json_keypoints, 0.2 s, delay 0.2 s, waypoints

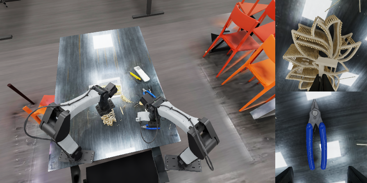R 211 -125 81, 1 1 -100, 100 8 1, 61. L 258 163 75, -1 0 -100, 60 -80 -1, 3. Camera -110 -42 949, 53 2 -85, 6 -100 1
{"right": {"points": [209.7, -125.7, 201.0, 170.9, -128.0, 80.5, 251.4, -121.5, 81.5]}, "left": {"points": [259.0, 162.7, 195.0, 264.4, 153.7, 74.9, 250.9, 171.8, 75.1]}}

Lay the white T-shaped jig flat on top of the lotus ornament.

{"right": {"points": [205.4, -123.3, 173.4, 164.9, -128.4, 53.6, 244.9, -121.4, 53.2]}, "left": {"points": [260.3, 163.9, 185.4, 264.8, 156.2, 65.3, 252.8, 172.2, 65.5]}}
